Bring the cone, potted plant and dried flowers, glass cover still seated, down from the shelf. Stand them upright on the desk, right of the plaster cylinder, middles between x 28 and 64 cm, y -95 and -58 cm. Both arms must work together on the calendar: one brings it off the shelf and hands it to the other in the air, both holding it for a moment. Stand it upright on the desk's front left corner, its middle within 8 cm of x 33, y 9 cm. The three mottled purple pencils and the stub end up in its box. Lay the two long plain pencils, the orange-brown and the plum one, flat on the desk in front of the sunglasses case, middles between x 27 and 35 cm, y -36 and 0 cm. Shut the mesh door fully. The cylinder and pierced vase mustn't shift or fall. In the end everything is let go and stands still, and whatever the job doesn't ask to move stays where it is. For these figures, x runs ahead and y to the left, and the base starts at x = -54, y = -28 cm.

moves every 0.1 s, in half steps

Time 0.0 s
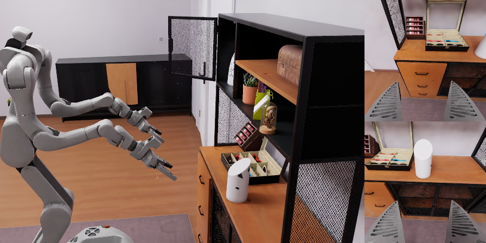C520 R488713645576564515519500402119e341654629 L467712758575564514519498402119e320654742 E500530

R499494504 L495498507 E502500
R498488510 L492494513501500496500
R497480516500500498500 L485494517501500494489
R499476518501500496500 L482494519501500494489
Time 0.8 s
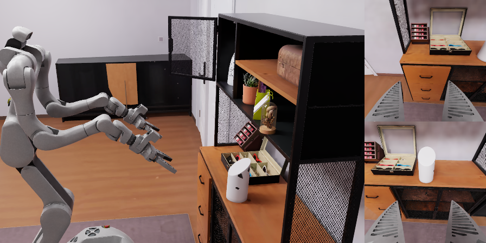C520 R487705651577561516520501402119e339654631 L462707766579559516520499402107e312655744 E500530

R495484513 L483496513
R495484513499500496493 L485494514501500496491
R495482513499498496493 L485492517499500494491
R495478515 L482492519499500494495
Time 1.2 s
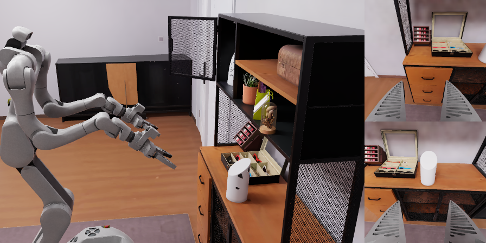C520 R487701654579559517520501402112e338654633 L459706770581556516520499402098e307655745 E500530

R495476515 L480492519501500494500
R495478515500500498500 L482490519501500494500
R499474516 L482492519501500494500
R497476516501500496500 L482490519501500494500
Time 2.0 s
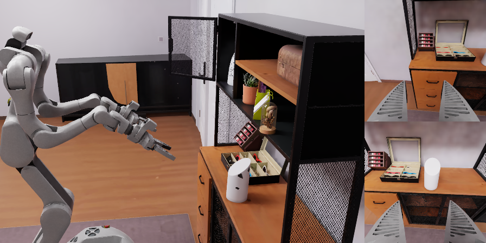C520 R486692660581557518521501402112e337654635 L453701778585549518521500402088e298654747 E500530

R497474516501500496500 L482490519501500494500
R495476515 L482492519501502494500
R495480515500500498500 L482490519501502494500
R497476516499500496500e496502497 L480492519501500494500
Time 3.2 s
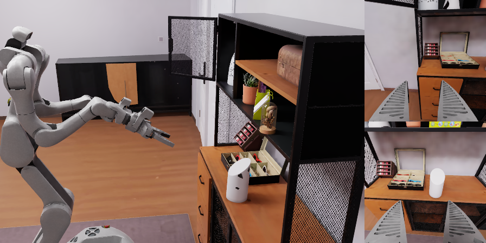C520 R484679669584551520522502403105e335653638 L444695791590538521522500403078e286652748 E500530

R500478510 L486496512
R500480510500500498500 L486496512501500496490
R499476514499500496500e503502494 L485492517501500494490
R499472516e503502494 L482492521501500494495
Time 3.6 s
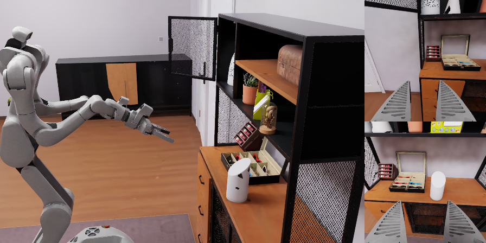C520 R484675672585550520522501402105e335653639 L441693795591534521523500403068e283651748 E500530

R499474516501498496500 L482494519499500494500
R499472518 L482492519499500494500
R496472520501498496500 L480492519501500496500
R496472522 L482492519501500496500
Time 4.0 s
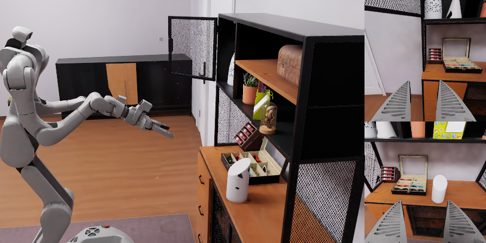C520 R483670675585548521523501403105e336652639 L438691799593531522523500403068e280650748 E500530

R497480514 L488494512
R500480512501500496494 L487494514501502494491
R500476512501500496494 L485492517501502494491
R499472514 L480494521501500494495
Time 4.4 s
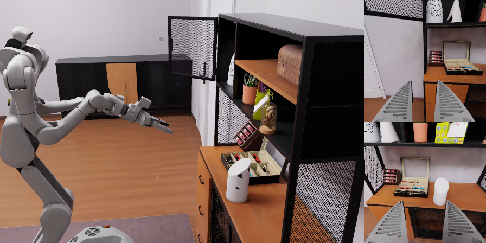C520 R483666678586546522524501403099e336652640 L435689803594527522523500403059e278649749 E500530

R499474516501500496500 L482492519501500494500
R499472516e505500497 L482492519501500494500
R499472514501500496500e507500495 L482490521501500494500
R499470516 L482492521501500494500
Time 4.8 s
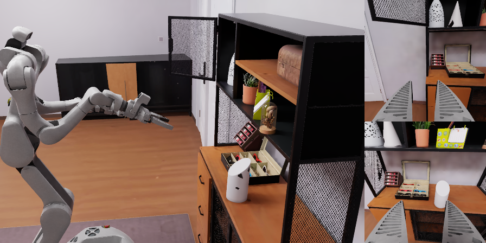C520 R483661681587544522523501403099e337652641 L431686807595523522523500403059e276649749 E500530

R497480514501500496500 L487494514
R497478518 L487494514499500496490
R497478516501500496500 L485490517501500494490
R499474516e508500499 L482492521501498494495
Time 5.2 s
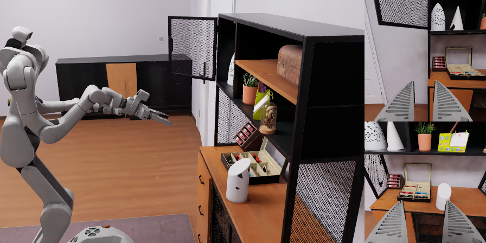C520 R482657684588542522524501403099e337651642 L429685811595519523523500403048e275648749 E500530

R499472514501500496500e513500498 L482492521501500494500
R499470518 L482492521501500494500
R498472520501498496500 L482490521501500494500
R498472522 L482490519501500494500
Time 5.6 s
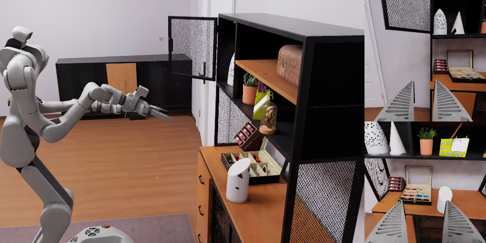C520 R482652687589540523524501403099e339651643 L425682815596515523524500403048e274648749 E500530

R497478514 L487494516
R497478514501500496493 L487494516501500496491
R499474516501500496493e509500496 L485490517501500494491
R499472514e513500496 L482488521501500494495
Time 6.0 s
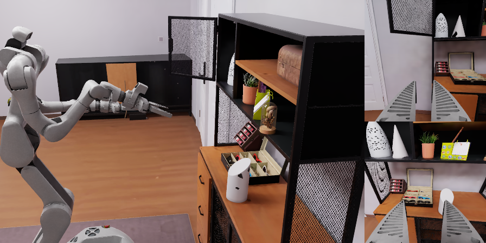C520 R481648690589539523524501403092e340650644 L422681819596512524524500403039e274647750 E500530

R499470516501498496500 L484488521501500494500
R498472520 L484488521501500494500
R498472520501498496500 L484488521501500492500
R496472520 L485486524501498492500
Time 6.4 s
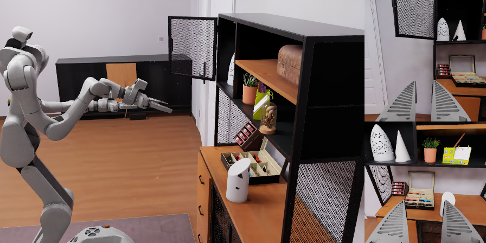C520 R481643693590537524525501403092e341649645 L419679823597508524524500403039e273647751 E500530

R497480514501500496500 L491490517
R497478514 L491488515501500494490
R500476512501500496500 L486486520501500494490
R499474516e517498497 L483486523501500494495
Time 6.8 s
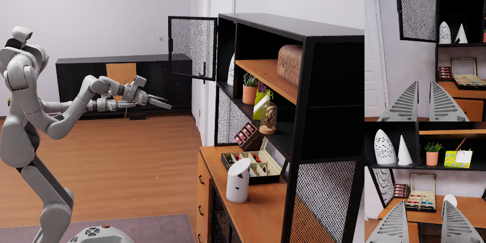C520 R480639697590535525526502403092e342649646 L416677827597504525525500403029e274647752 E500530

R499472514501500496500e519498495 L486484522501500492500
R499472516 L485486524501500492500
R499474518501498496500 L485486524501500494500
R498474522 L485484524501500494500
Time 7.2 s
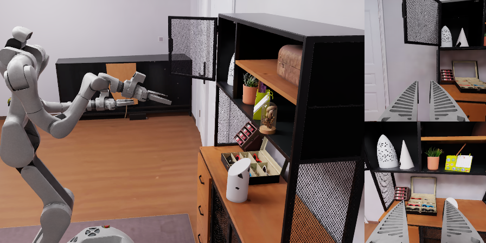C520 R480633699591533525526501403092e344648646 L413675831597500525525500403029e274646753 E500530

R497482516 L489486516
R497482516500500498494e513498496 L489488516501500494491
R497480518501500496494e516500493 L486486520501500492491
R501474516 L485486524501498492495
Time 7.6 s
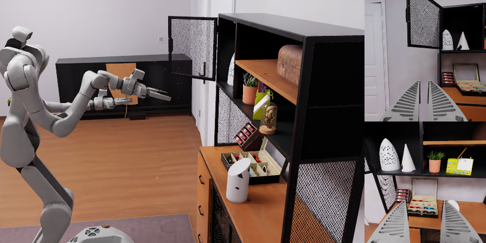C520 R479629702592531525526501403085e346647647 L410673835597496525525499403020e275646755 E500530

R499474518501498496500 L485484524501498494500
R496474522 L485484524501500494500
R496474520501498496500 L485484524501500492500
R496474522 L485484524501500492500
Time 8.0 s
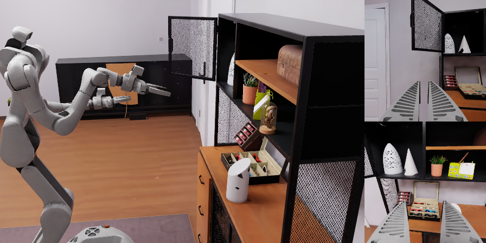C520 R479624706592529527527501404085e348646649 L406671839596492525525499403020e277646756 E500530

R499482514 L489488516
R499482514500500498500 L489488518503500494490
R499480514 L486486520503498494490
R499474516499500496500 L485484524501498492495
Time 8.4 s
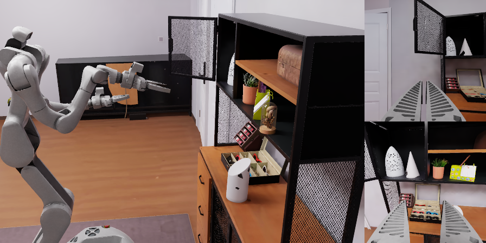C520 R478620709592527527528502404085e349644651 L404669843596489526526499403009e279646758 E500530

R499474516e511494504 L485484524501500492500
R499474516501500496500 L485484526501500494500
R498472520 L485482526501498494500
R496474520501500496500 L483484523501498492500
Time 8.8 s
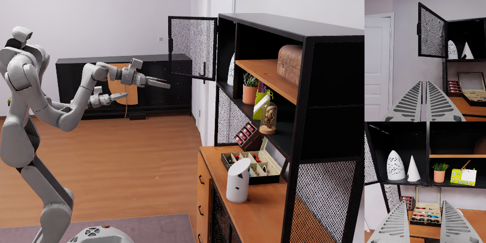C520 R478615712593525527528501404085e350643652 L400666847595484526526499404009e281645761 E500530

R497482516 L489488516501500494500
R500482512501500496494 L491488517503500494500
R500476512501500496494 L488486520503500494500
R499474514 L488486522501500494500
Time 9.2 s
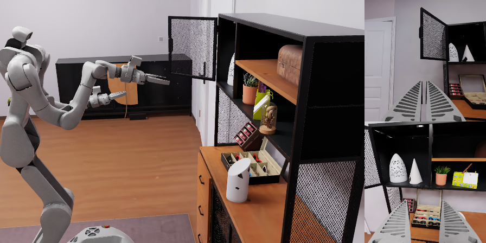C520 R477611715593523528528501404079e351642654 L398665851595481526526499403009e284645763 E500530

R499476514500500498500 L489486518501500494500
R499482514 L491486517
R500484510500500498500 L491488515501498496500
R501484508 L491488515501498496500
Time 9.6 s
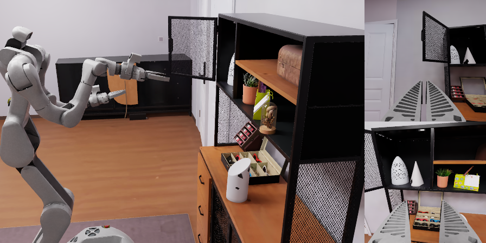C520 R477608717593522528529502404079e352640656 L396663854594479526527499404009e285644766 E500530

R501486508499500496500 L492490513501500496500
R499488508 L494490511503500496500
R501490506 L494490511
R501488504 L494490511501500496500
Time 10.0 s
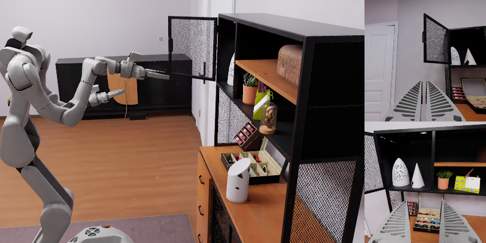C520 R477605719594520528529501404079e352639657 L394662855594477526526499404009e287643767 E500530

R499490504 L495492507
R499492504 L497494506500498498490
R501494504 L497494506500498498490e501490514
R501492504500500498500 L495496505e503488519
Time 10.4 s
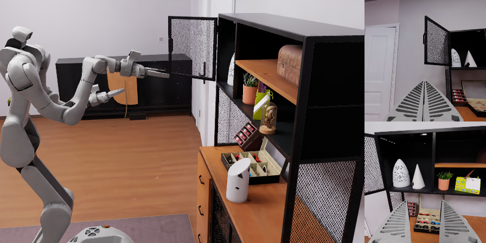C520 R477604720594520529529501404079e353638658 L394661856593475526527498404000e288642769 E500530

R499492504 L490500508
R499490506 L492498509502500498500e508494512
R501490506 L495498505e512494512
R501490504498500498500 L499492508
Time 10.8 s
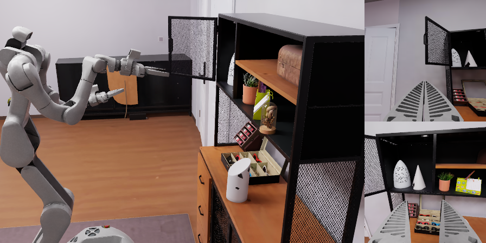C520 R477602721594519529529501404079e353638658 L393661857593475526527499404000e289641771 E500530

R499490504 L499494506
R500494502 L497496504
R502496502 L498496502
R502496502 L500496502
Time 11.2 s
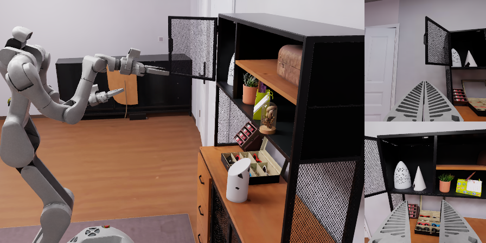C520 R476601722594519529529501404079e353637659 L393661858593475526526499404000e289640772 E500530

L500496502
L500496502
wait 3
B505500501
B510501501
B515502501
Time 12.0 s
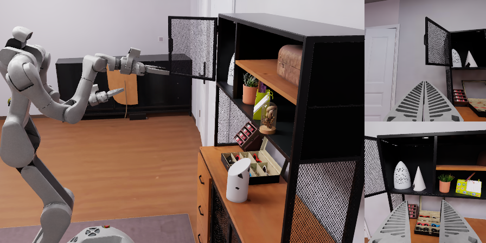C520 R477601722594519529529501404079e354637659 L393661858593474526527499404000e290640772 E500530

B519502501
B521503501
B522504501
B522504501
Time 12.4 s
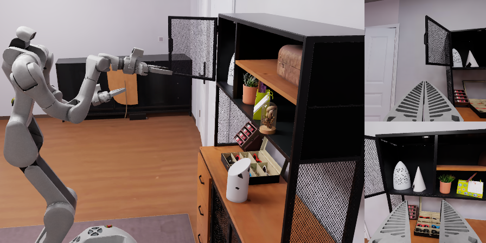C520 R481601723594519529529501404079e358637660 L397661859593474526527499404000e293640773 E500530

B522504502
B522504502
B522504502
B522504501
